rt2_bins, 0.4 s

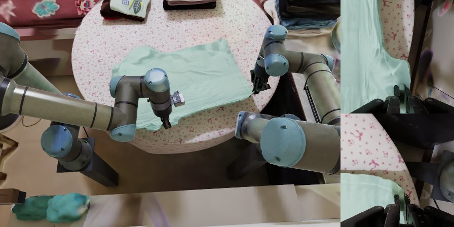R 227 -397 136, -24 -2 -97, -94 -24 24, 9. L 73 33 166, -10 -8 -99, -96 -24 12, 10. Camera -315 28 1122, 41 -2 -91, -5 -100 -1

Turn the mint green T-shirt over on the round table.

0 128 131 144 128 128 129 255 130 131 146 125 129 129 255
